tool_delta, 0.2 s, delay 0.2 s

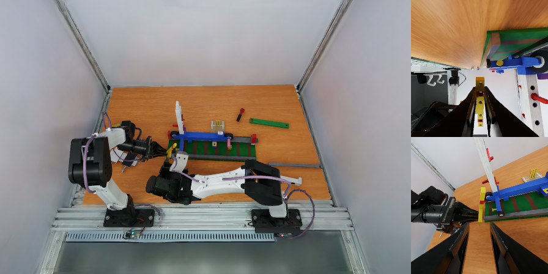R -139 789 369, -22 38 90, 91 42 4, 34. L -184 850 434, 87 49 2, 3 -9 100, 12. Camera 944, 0 85 52, 100 0 0

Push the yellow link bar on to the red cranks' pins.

L482504500498493500488
